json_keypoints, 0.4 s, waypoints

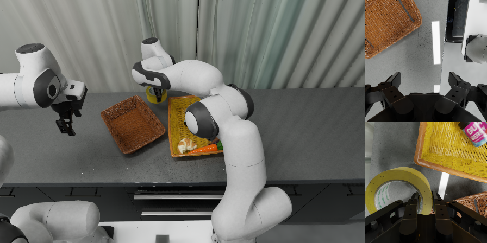R 639 20 122, -1 0 -100, -97 -24 1, 20. L 330 304 304, -1 1 -100, -100 -1 1, 85. Camera -218 -88 982, 62 -1 -78, -4 -100 -1
{"right": {"points": [641.1, 20.6, 241.7, 659.0, 24.8, 121.5, 620.0, 15.3, 122.0]}, "left": {"points": [330.8, 303.4, 424.0, 277.7, 304.1, 304.3, 382.6, 304.8, 303.7]}}

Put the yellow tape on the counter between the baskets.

{"right": {"points": [631.2, 18.5, 181.9, 640.6, 20.8, 61.9, 621.2, 16.1, 61.9]}}
